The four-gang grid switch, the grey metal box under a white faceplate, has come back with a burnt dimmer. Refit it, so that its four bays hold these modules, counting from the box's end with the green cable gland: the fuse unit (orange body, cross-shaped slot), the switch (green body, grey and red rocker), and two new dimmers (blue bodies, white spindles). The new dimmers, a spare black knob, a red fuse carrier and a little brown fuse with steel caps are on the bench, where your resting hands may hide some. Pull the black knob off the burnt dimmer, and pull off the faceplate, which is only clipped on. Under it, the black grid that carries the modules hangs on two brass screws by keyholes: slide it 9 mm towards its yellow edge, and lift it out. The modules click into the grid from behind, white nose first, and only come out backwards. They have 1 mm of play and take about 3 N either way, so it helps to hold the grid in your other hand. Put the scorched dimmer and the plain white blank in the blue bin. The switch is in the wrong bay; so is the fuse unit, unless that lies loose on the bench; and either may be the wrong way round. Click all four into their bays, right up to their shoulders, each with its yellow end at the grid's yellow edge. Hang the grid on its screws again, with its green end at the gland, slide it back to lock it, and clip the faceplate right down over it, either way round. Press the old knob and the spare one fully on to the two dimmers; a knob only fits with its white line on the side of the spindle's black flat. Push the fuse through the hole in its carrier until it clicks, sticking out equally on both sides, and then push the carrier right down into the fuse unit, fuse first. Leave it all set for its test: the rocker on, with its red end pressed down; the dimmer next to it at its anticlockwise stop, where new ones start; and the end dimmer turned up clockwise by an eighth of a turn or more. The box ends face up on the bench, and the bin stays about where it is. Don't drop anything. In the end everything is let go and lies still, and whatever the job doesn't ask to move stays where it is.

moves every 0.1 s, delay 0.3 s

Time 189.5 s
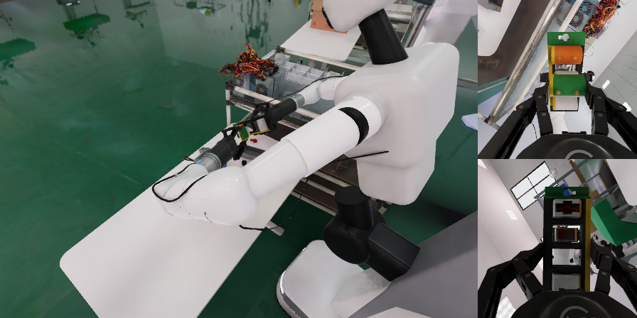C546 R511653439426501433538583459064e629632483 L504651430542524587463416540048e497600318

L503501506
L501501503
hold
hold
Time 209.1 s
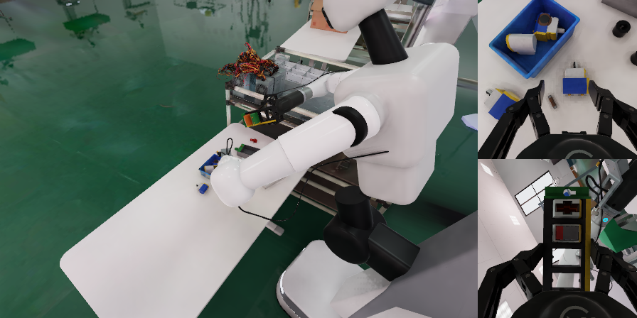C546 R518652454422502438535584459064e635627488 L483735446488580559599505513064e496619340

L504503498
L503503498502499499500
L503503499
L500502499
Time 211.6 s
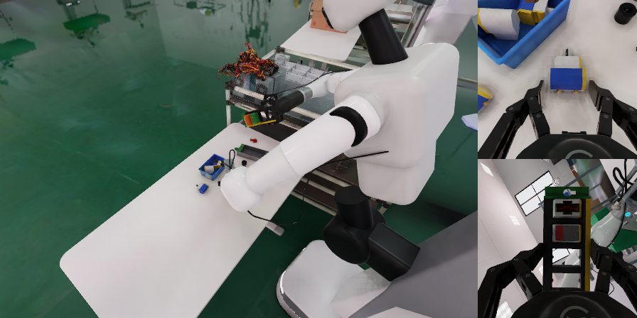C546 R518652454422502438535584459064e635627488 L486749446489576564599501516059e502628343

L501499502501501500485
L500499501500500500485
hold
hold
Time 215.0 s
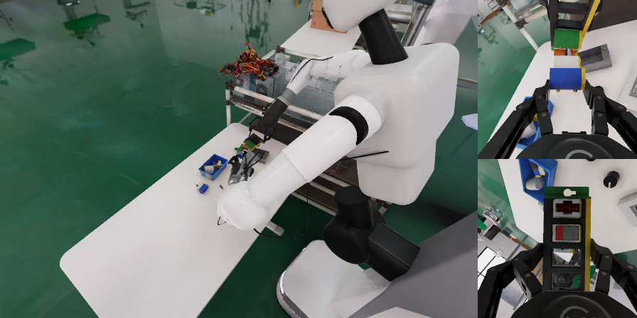C546 R515703471442568454582549470064e619612495 L505708452511536593584547472047e504625328

L505495508
L502495507
L501495507
L500496506
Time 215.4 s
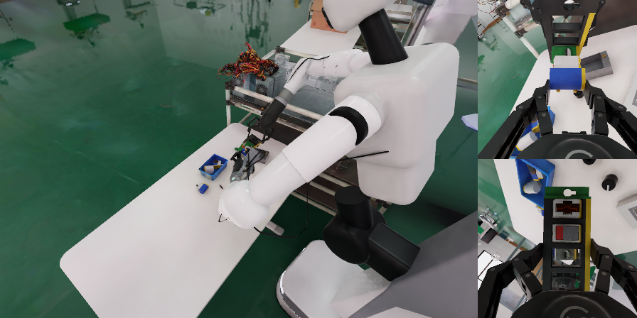C546 R514704471444569454583547470064e616611494 L508706456512534593583549471047e504626330

L501496506
L501496505
L499497503
L497498501
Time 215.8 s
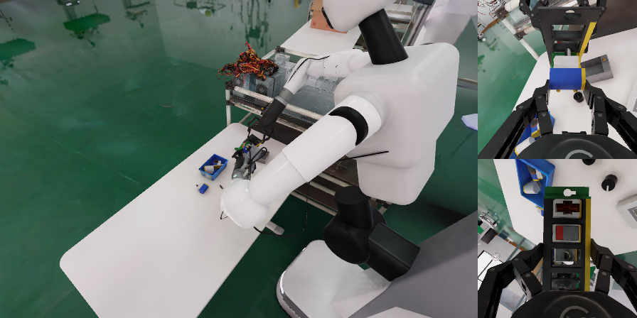C546 R514704471444569455583547470064e616611494 L509705458512534593583549471047e504626330

L497498501
L498499500
L498499500
hold
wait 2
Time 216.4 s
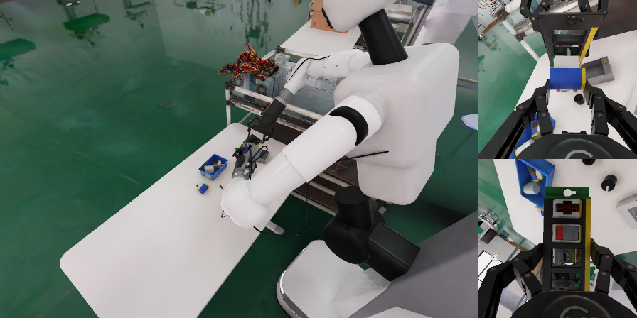C546 R514704471444569455583547470064e616611494 L509704460512534593583549472047e504625330

L501499503
L504498505498500500490
L503498505
L502497504499499500490
L502500504
L504500503
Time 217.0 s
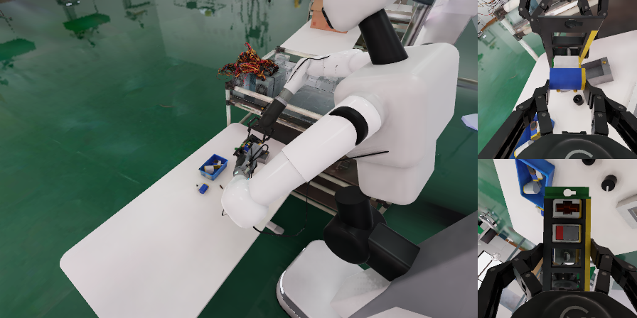C546 R514704471444569455583547470064e616611494 L510704461512535593583548471047e504625330

L504500503
L506498506
L505499504
L504499504
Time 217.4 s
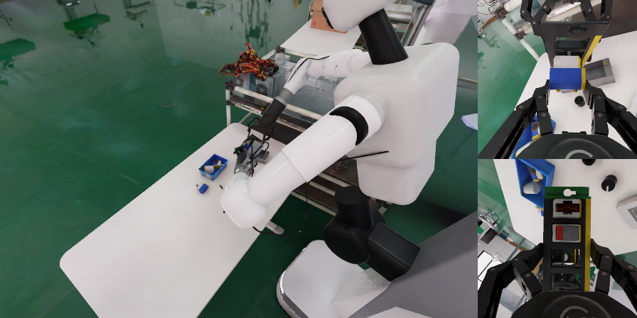C546 R514704471444569455583547470064e616611494 L510703462511536593583548472047e503624329

L505497506
L505498505
L504497505
L504497506
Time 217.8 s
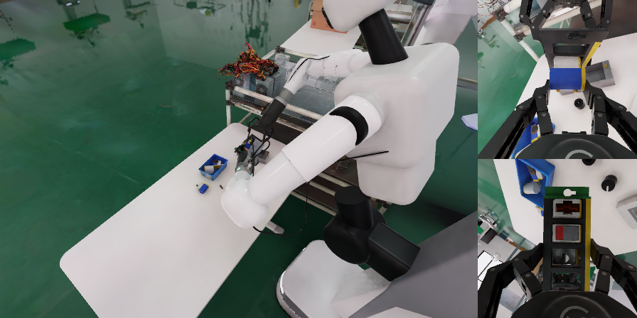C546 R514704471444569455583547470064e616611494 L512703464511536593583548472047e503625330

L504497505
L505496506
L506495508
L506495507
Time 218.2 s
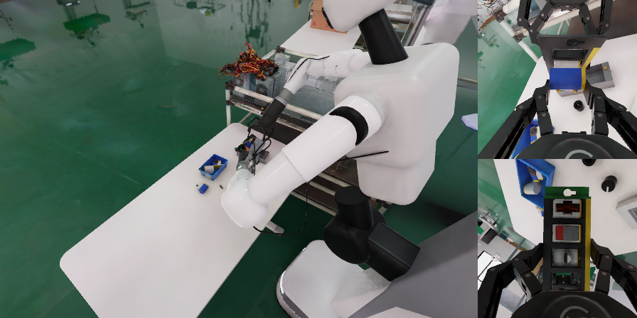C546 R514704471444569455583547470064e615611494 L512702465511536593583548471047e503625330

L503497504
L501499501
L501499501
L501499502
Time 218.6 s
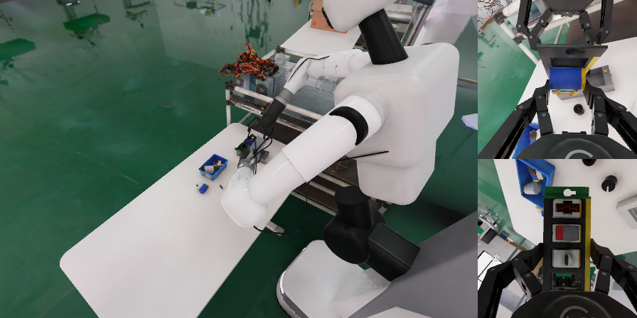C546 R514704471444569455583547470064e615611494 L514701466511536593583548471047e504625330

L501499501
L501499501
L501499501
L501499501
L501499501
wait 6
L501499501499500500514
L501499501499500500513
L499500499500500500510
L496506496
L499505496
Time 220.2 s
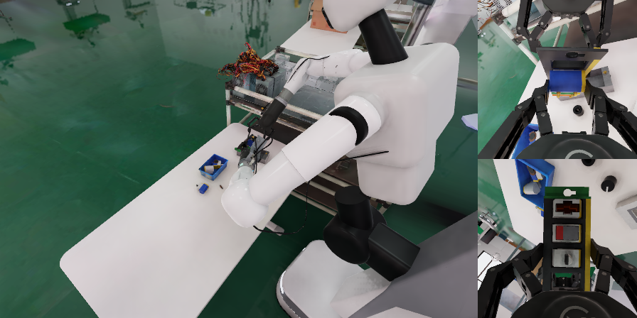C546 R514704471444569455583547470064e616611494 L515700467512536593583548471053e503625330

L500503498
L500502498
hold
hold
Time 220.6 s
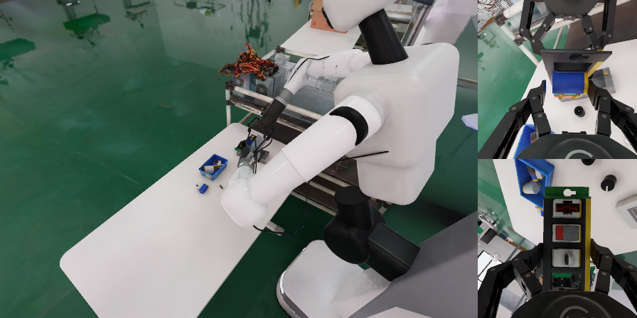C546 R514704471444569455583547470064e616611494 L514700467511536593583548472059e503625330

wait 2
L496500490
L493500479
L487505475499498499500
L486508478498497498500
L480514483497492494505
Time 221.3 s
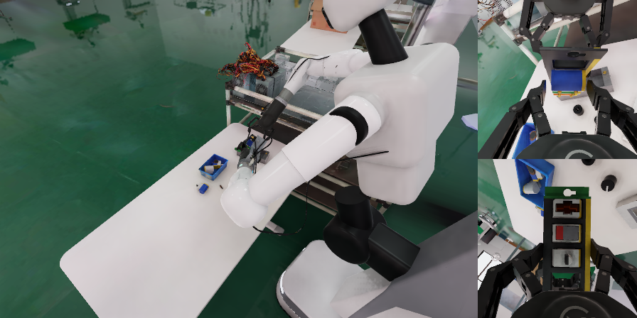C546 R514704471444569455583547470064e616611494 L514700465512536593583548471059e503624329

L475520486495488490505
L482515492497492492500
L480513492497493493500
L476515490497490490500
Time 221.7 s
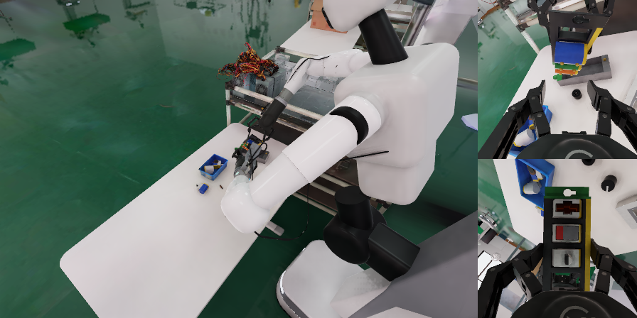C546 R514704471444569455583547470064e616611494 L506706455506539592590538478063e504622325

L478512493498491492500
L478513491497492492500
L475514490496490489500
L475510492497492493500
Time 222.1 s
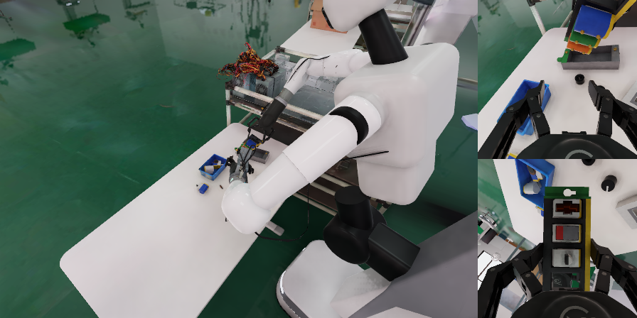C546 R514704471444569455583547470064e616611494 L498711452500543591595528486064e504623325

L474510490497491493500
L471512488496489490500
L476509491497492493500
L475508491496491493500
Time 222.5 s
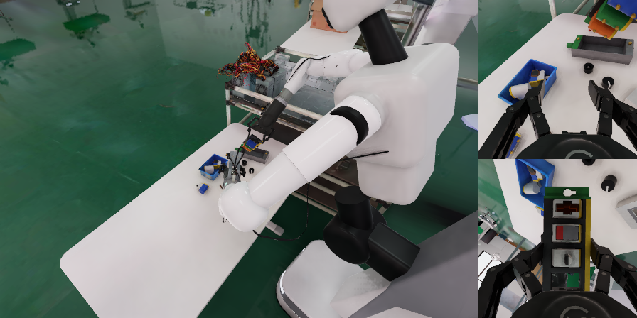C546 R514704471444569455583547470064e616611494 L490717448495547588599514497064e503622326

L471511489494488489500
L467511488493486489500
L470510489493486491500
L475510490492485490500
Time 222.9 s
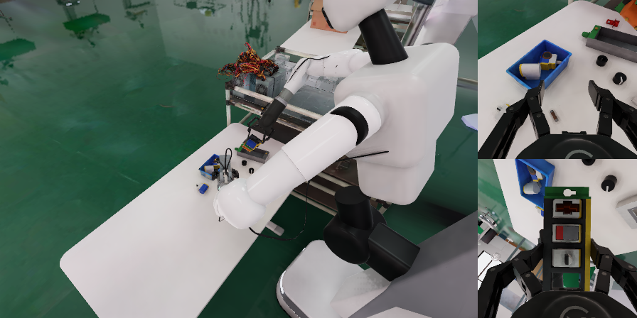C546 R514704471444569455583547470064e616611494 L479722442489555583599498514064e501619327

L476510491491485490500
L477507493491485492500
L480508493491485493500
L485509494491484492500
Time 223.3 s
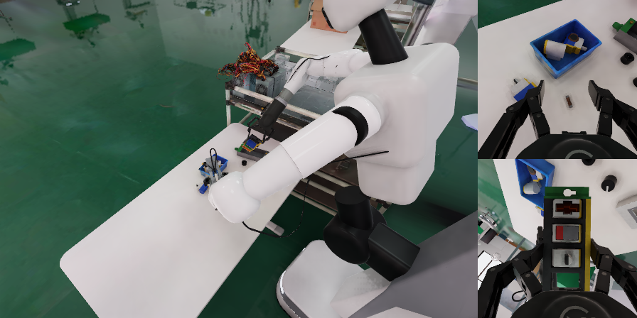C546 R514704471444569455583547470064e616611494 L469727438483565574594487533064e498616328

L490510495490485492500
L492509498490486493500
L491508499490485495500
L493506502489485496500e501516535
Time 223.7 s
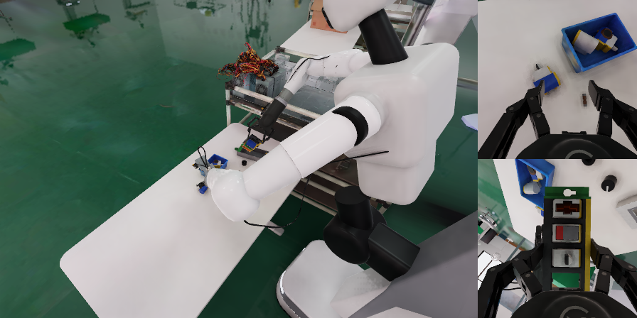C546 R514704471444569455583547470064e616611494 L461731434475578557580483558064e498618332

L496505503490488497500
L498502505494492498500
L498504501493492498500
L497505501492489498500
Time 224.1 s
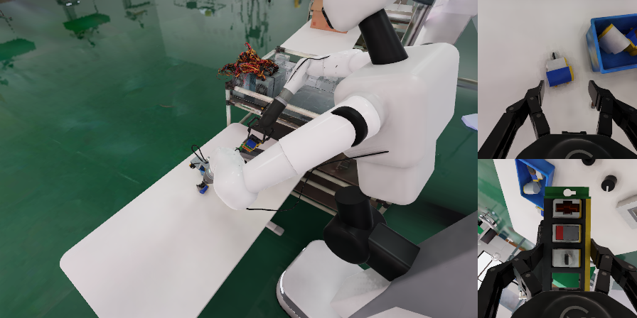C546 R514704471444569455583547470064e616611494 L458735433471588538564488576064e498622343

L499503505493491498500
L500504504493492498500
L500505502492489499500
L502503504495494499500
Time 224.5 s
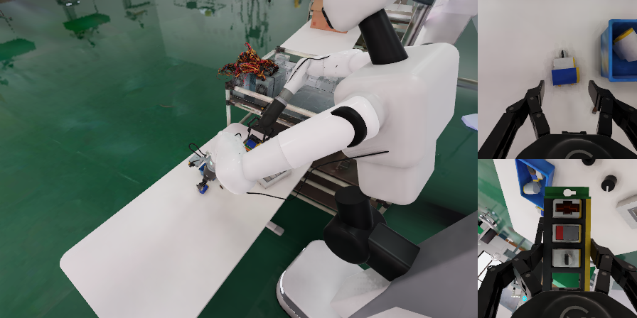C546 R514704471444569455583547470064e616611494 L457737432469591526554494584064e498624355

L503499506
hold
hold
L500499502
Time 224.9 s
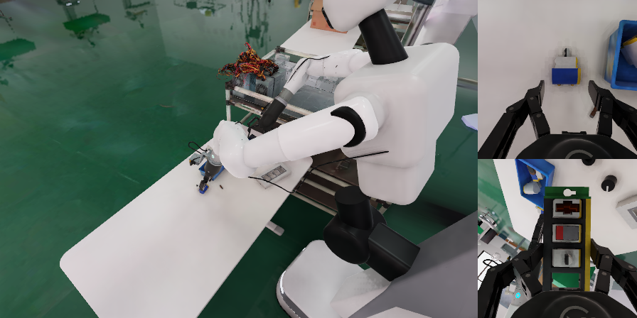C546 R514704471444569455583547470064e616611494 L456738432468594515546501589064e500624368

L500499502
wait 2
L500507502
L499514503
L501512502
L501510500
L500510500
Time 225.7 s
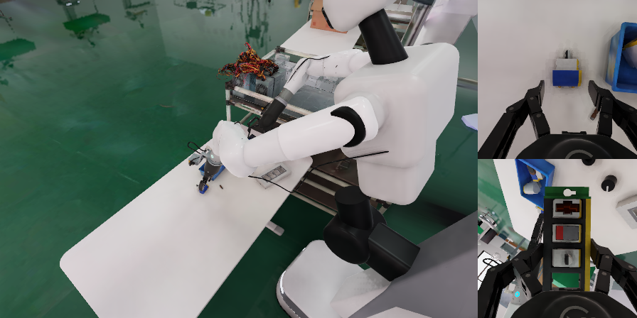C546 R514704471444569455583547470064e616611494 L456740433468594515545501589064e501624369

L501512499
L501510500
L501509500
L500509500
